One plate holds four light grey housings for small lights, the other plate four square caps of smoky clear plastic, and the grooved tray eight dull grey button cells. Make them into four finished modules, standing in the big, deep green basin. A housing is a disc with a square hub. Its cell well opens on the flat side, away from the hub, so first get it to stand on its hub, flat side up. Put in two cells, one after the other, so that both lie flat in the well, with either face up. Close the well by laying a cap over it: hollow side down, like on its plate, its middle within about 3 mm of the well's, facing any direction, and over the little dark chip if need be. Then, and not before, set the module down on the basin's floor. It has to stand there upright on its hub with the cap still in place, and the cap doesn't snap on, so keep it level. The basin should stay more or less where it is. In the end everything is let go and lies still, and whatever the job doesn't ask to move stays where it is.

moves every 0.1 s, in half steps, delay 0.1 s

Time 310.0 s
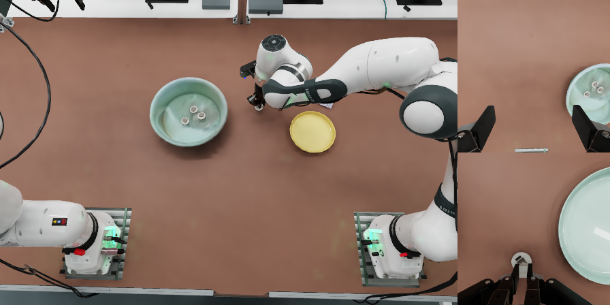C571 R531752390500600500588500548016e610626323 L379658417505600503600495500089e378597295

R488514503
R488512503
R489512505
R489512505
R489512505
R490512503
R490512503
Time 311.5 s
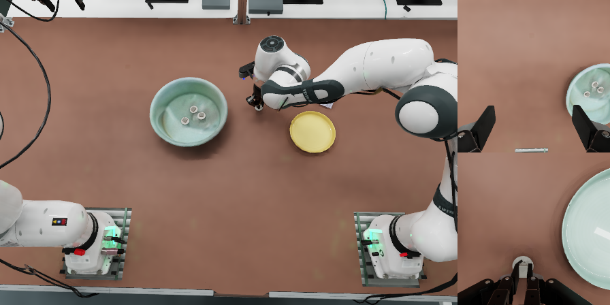C571 R530754390500600500588500548016e610628324 L379658417505600503600495500089e378597295

R498504500
R498504500
R498504500
R496504500
R496504500
R496502500
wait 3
R498502500500500500532
R498502500500500500532
R500502500500500500532
R500502500500500500522
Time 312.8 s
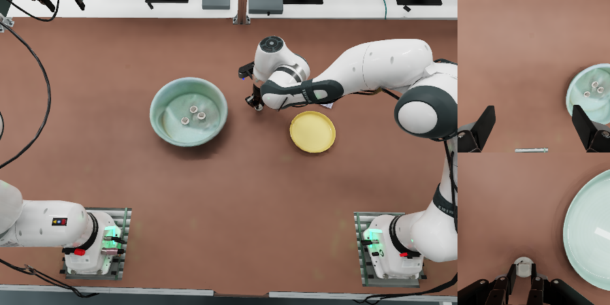C571 R530754390500600500588500548032e609628324 L379658417505600503600495500089e378597295

R500502500500500500509
hold
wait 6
R498502502510500505500
R498506502519500510500
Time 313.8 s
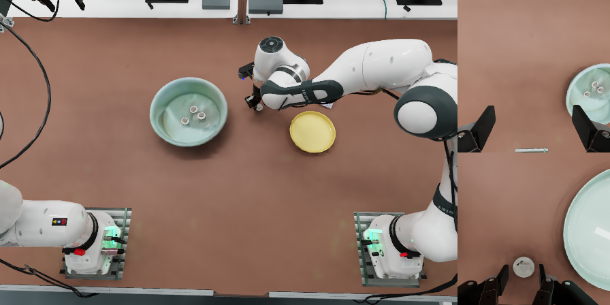C571 R529755390500600500588500548047e609628324 L379658417505600503600495500089e378597295

R500508500527500515500
R511508491531500513500
R519502486533500513500
R524494482533500513500
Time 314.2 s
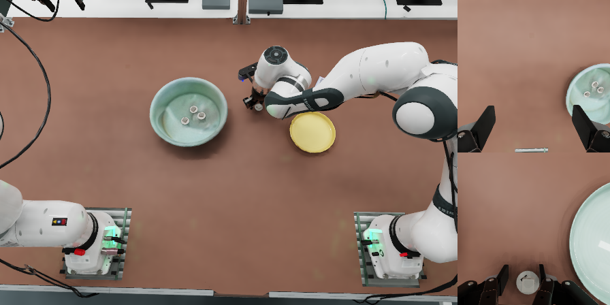C571 R526758393491599512588502547047e609628324 L379658417505600503600495500089e378597295

R526488480523500508500
R526488478512500503500
R524486480
R522490484
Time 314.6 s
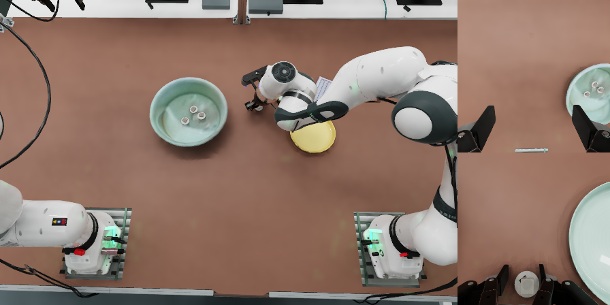C571 R526760393486596523588502547047e607625321 L379658417505600503600495500089e378597295

R519490486
R519492486
R519492486
R519492486
R519492486
R519492486
R517492486
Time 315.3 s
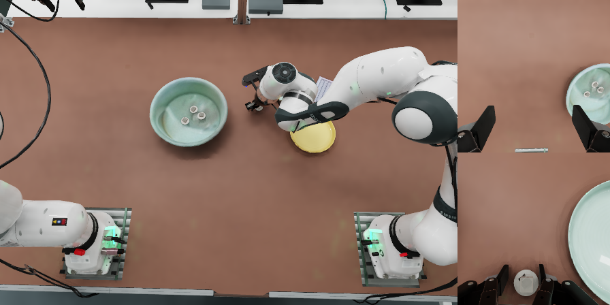C571 R527760393486596524588501547047e607625321 L379658417505600503600495500089e378597295

R515492487
R509492493
R502492498
R498492500
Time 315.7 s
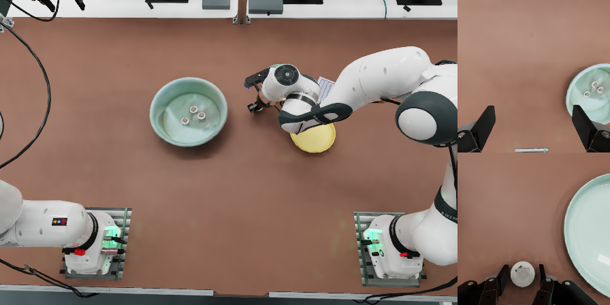C571 R529759391487596524588500547047e608623320 L379658417505600503600495500089e378597295

R498494502
R498494500
R498494500
R498494502
R498494502
R498494502
R498494502
R496494502
R498494502
R498494500
R498496500
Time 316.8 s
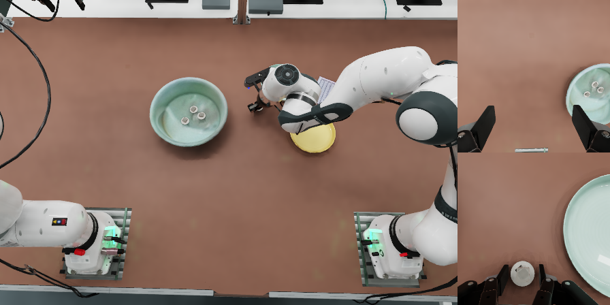C571 R529759391487596524588500547047e608623320 L379658417505600503600495500089e378597295

hold
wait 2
R498498500500500500473
R498498500500500500473
R498498500500500500474
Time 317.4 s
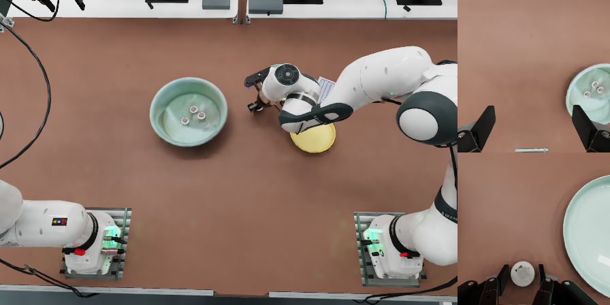C571 R529759391487596524588500547039e608623319 L379658417505600503600495500089e378597295

R498500500500500500488
R500500498500500500488
R500500498500500500488
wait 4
R500480500
R498460500
R490420497
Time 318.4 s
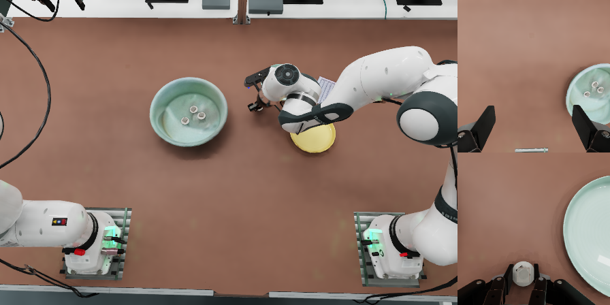C571 R529758391486596524588500547032e608622319 L379658417505600503600495500089e378597295

R485388490
R458370476496502498490
R433366463
R400390450494502497490
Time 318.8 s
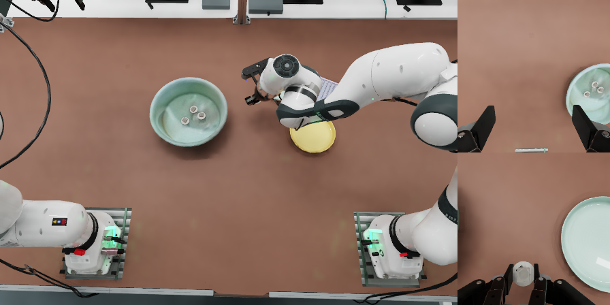C571 R525743391486595527589499547032e610616314 L379658417505600503600495500089e378597295

R373418445494502499490
R349454445494502499490
R335482446492504501490
R328506451492504501490
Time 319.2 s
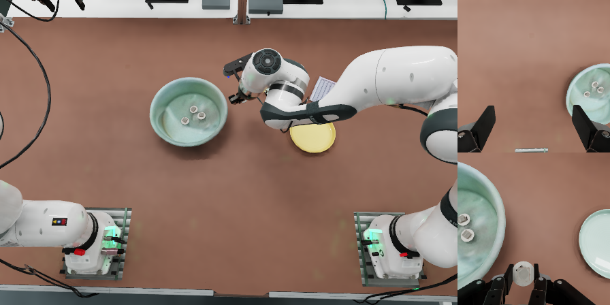C571 R508727382488595528588498547032e606613307 L379658417505600503600495500089e378597295

R323524458492504501490
R325548465492504501490
R326562471492504499490
R342588476494504499490
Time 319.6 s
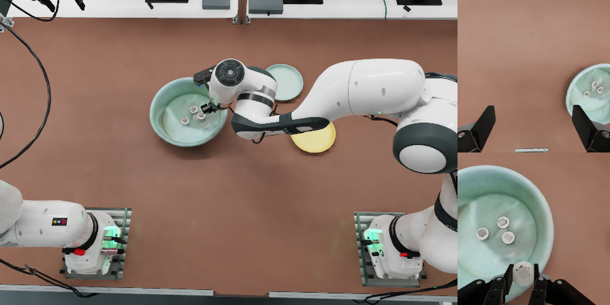C571 R485726371487595527589499546032e594621306 L379658417505600503600495500089e378597295

R353608484494504499490
R388620495496504500490
R419624506
R450608517
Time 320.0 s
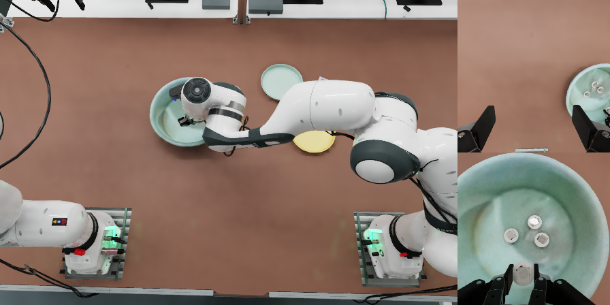C571 R466738364488596525589499545032e581637306 L379658417505600503600495500089e378597295

R472588523
R484564525
R488548521
R490540517
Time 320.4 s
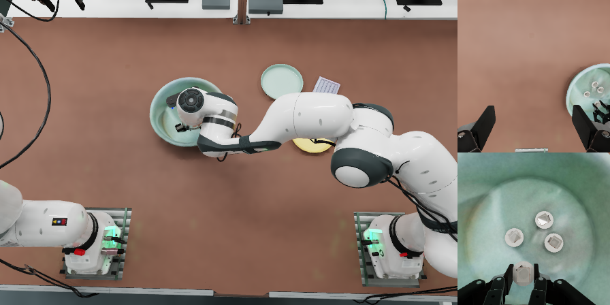C571 R463750365489596525590499544032e576648306 L379658417505600503600495500089e378597295

R489538513
R489538511
R489538511
R489536511
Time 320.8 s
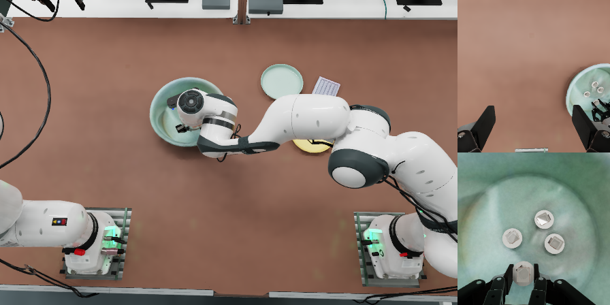C571 R463753365489596525590499544032e575650306 L379658417505600503600495500089e378597295

R491532513
R491530513
R491526513
R491526511
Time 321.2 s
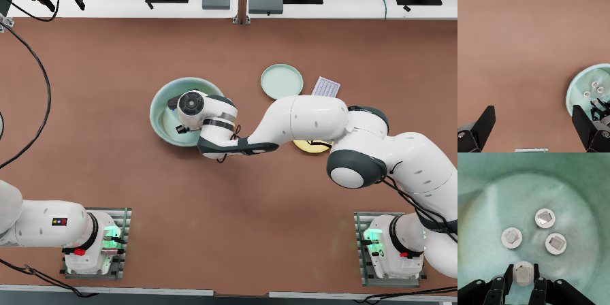C571 R463755366489596525590499544032e575652306 L379658417505600503600495500089e378597295

R491524511
R491524511
R491522511
R491522511
R491522511
R491522511
R491522511
R491520511
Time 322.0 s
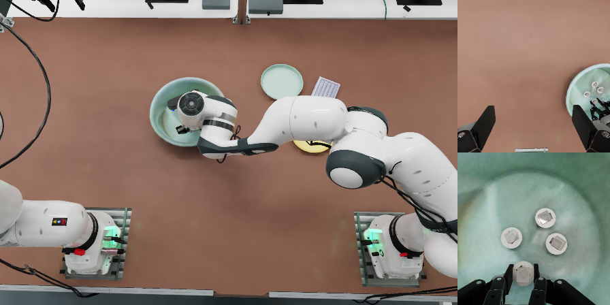C571 R462756366489596525590499544032e575653307 L379658417505600503600495500089e378597295

R491512511
R491502509
R498500504
hold
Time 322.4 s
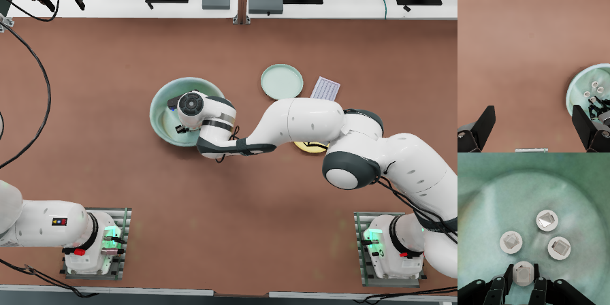C571 R461758367488596525590500543032e574656307 L379658417505600503600495500089e378597295

hold
R504500498
R504500498
R504500498
R504500498
R504500498
R504500498
R504500498
R504500498
R504500498
R504500498
R504500498
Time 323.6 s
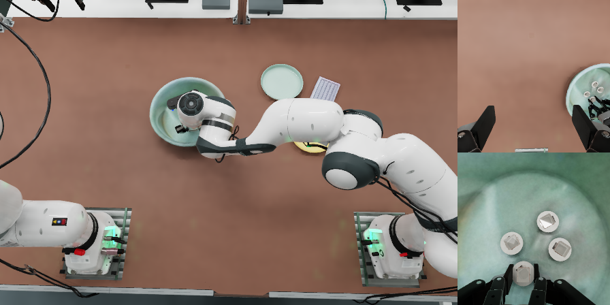C571 R461758367488596525590500544032e574656307 L379658417505600503600495500089e378597295

R504500498
R504500498
R504500498500502500518
R502500498500502500518
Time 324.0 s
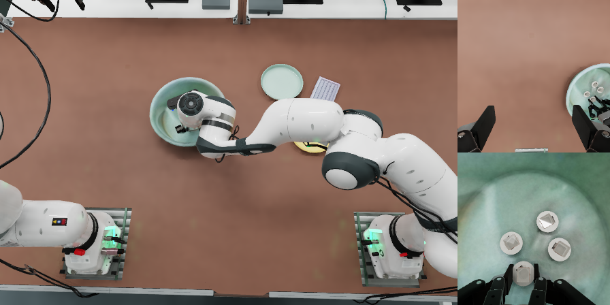C571 R461758367488596525590500544032e574656307 L379658417505600503600495500089e378597295

R502500498500502500518
R500498498500502502510
R498496500
R496494500
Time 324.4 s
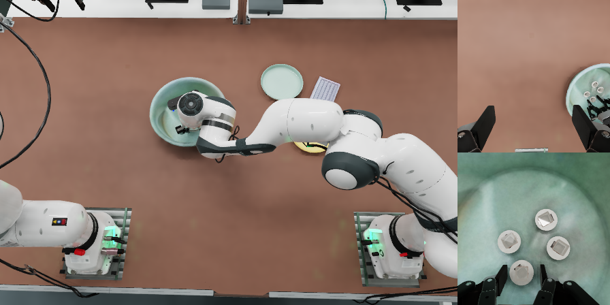C571 R462759367489596525590499544050e574656307 L379658417505600503600495500089e378597295

R496494500
R496494500
R496494500
R496494500
R496494500
R496472500
R498452500
R500410498
R504376496
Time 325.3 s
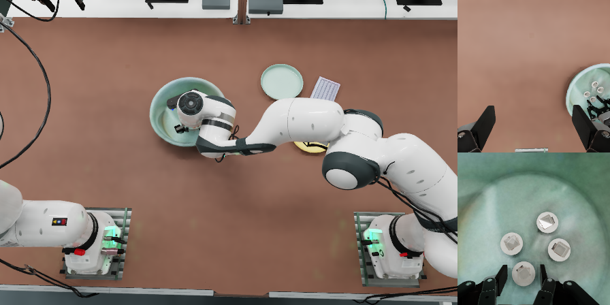C571 R460756368488596526590500544050e574655307 L379658417505600503600495500089e378597295

R511364491
R515366485494502495500
R518394482492500495500
R518422482492500497500
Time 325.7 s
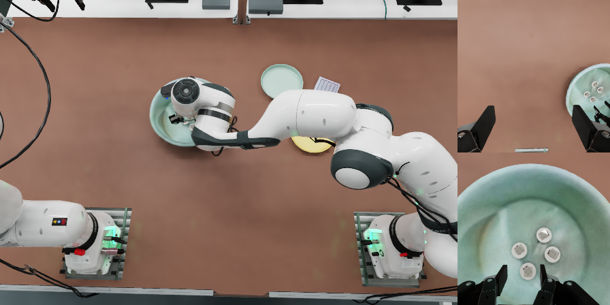C571 R459737369487595528590499543050e576647305 L379658417505600503600495500089e378597295

R516458483492498497500
R515484485492498497500
R514498485492498497500
R512502485492498497500
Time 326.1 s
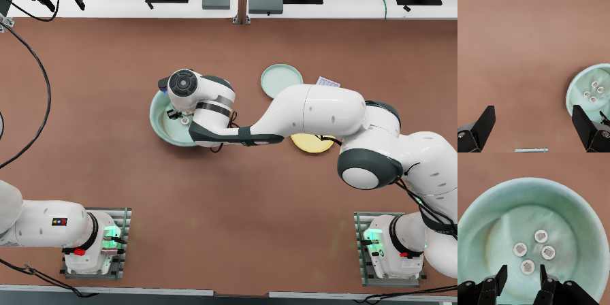C571 R460729369488595529591499542050e577643304 L379658417505600503600495500089e378597295

R510500485492498499500
R509498487492498499500
R509496487492498499500
R507496487492498499500
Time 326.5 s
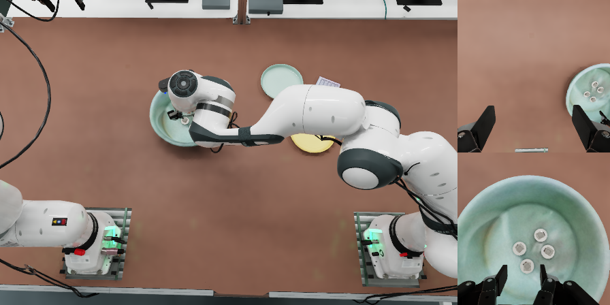C571 R460730369488595528591499542050e577643304 L379658417505600503600495500089e378597295

R507494487492498499500
R507494487492498499500
R507494487492498499500
R507494487492498499500
R507494487492498499500
R507494489494496499500
R507494493
R507498495
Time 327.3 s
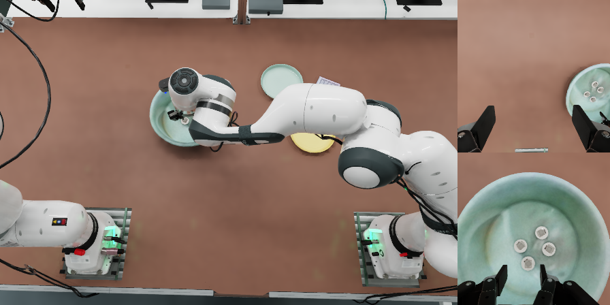C571 R460730368488596526590500543050e577642305 L379658417505600503600495500089e378597295

R504500496
R504502496
R502500496
hold
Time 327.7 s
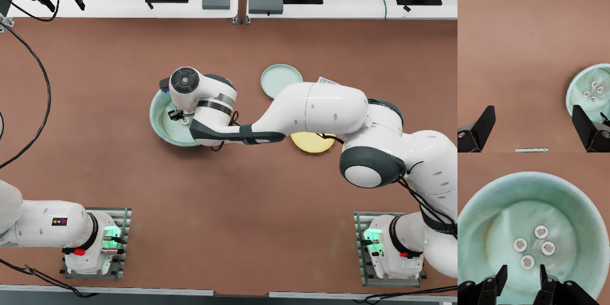C571 R461729367488596525590500543050e578641305 L379658417505600503600495500089e378597295

hold
hold
hold
hold
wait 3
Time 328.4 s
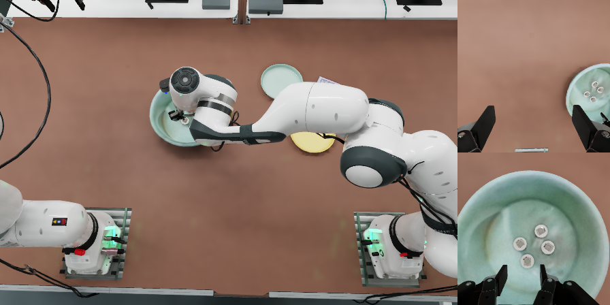C571 R461729367488596525590500544050e578641305 L379658417505600503600495500089e378597295

hold
hold
hold
hold
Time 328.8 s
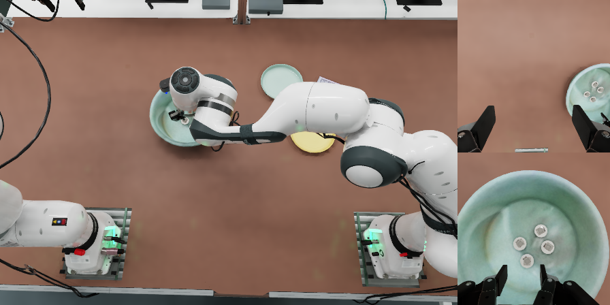C571 R461729367488596525590500544050e578641305 L379658417505600503600495500089e378597295

hold
hold
hold
hold
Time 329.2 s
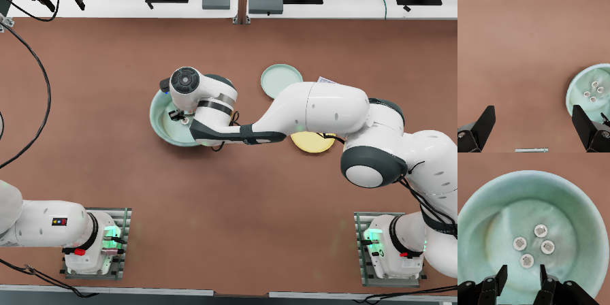C571 R461729367488596525590500544050e578641305 L379658417505600503600495500089e378597295

done
